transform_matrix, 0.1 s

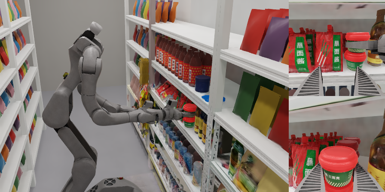R 633 55 111, 86 49 -17, 49 -87 -2, 83. L 516 122 59, 98 9 -16, 9 -100 -1, 93. Base. Camera 153 -1653 864, 9 93 -34, 100 -10 0
right matrix: 0.152 0.491 0.858 0.633 0.068 -0.871 0.487 0.055 0.986 -0.016 -0.166 0.111; gripper: 0.083
left matrix: 0.159 0.085 0.984 0.516 0.007 -0.996 0.085 0.122 0.987 -0.006 -0.159 0.059; gripper: 0.093
base: 0.000 0.000 0.000

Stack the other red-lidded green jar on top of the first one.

right matrix: 0.146 0.492 0.858 0.633 0.074 -0.870 0.487 0.058 0.987 -0.008 -0.163 0.110; gripper: 0.060
left matrix: 0.157 0.085 0.984 0.516 0.008 -0.996 0.085 0.122 0.988 -0.005 -0.157 0.059; gripper: 0.094
